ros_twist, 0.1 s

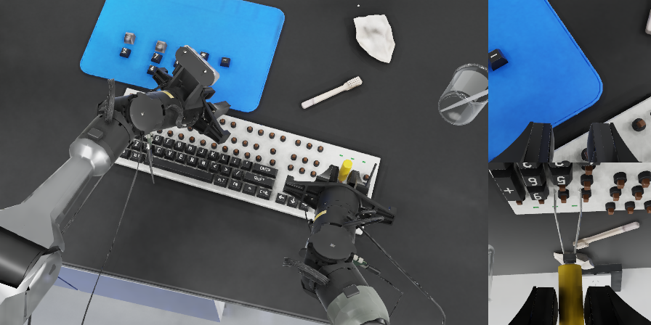R 457 -119 117, 79 -7 -61, 8 100 0, 13. L 561 110 77, 57 -42 -71, -58 -81 1, 17. Camera 114 -38 990, 36 8 -93, 21 -98 0

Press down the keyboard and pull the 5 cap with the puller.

right_twist: {linear: {x: 0.000, y: 0.000, z: 0.000}, angular: {x: 0.00, y: 0.00, z: 0.00}}
right_gripper: {position: 0.000}
left_twist: {linear: {x: -0.072, y: -0.069, z: -0.016}, angular: {x: 0.00, y: 0.00, z: -0.39}}
left_gripper: {position: 0.010}
